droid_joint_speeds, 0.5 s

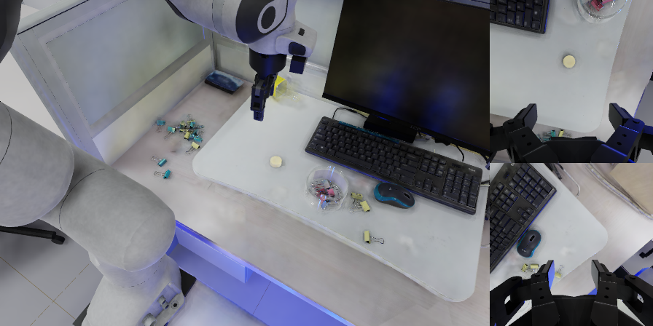R joints -13 -32 21 -144 12 114 2, 380 -232 326, 0 1 -100, -73 -68 0, 46. L joints -4 -22 -7 -147 -1 126 24, 407 232 270, 2 3 -100, -98 -20 -2, 85. Camera -112 -7 735, 56 31 -76, 48 -87 0

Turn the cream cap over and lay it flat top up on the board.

[0.00, 0.00, 0.00, 0.00, 0.00, 0.00, 0.00, 0.46, 0.00, 0.00, 0.00, 0.00, 0.00, 0.00, 0.01, 0.00]
